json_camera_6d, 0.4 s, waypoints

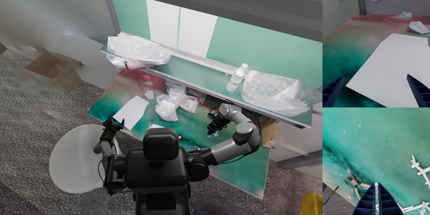R 367 206 1193, -25 65 72, 93 -5 37, 4. L -363 93 1284, 19 -68 71, 98 17 -11, 102. Camera 1233, -2 -48 -88
{"right": {"position": [0.367, 0.206, 1.193], "rotation": [-0.275, -0.759, 0.590, 0.929, -0.053, 0.366], "gripper": 0.004}, "left": {"position": [-0.363, 0.093, 1.284], "rotation": [0.046, -0.713, -0.700, 0.980, 0.168, -0.107], "gripper": 0.102}}

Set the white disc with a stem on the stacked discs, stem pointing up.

{"right": {"position": [0.364, 0.226, 1.191], "rotation": [-0.409, -0.855, 0.318, 0.786, -0.154, 0.598], "gripper": 0.000}, "left": {"position": [-0.363, 0.093, 1.284], "rotation": [0.046, -0.713, -0.700, 0.980, 0.168, -0.107], "gripper": 0.102}}
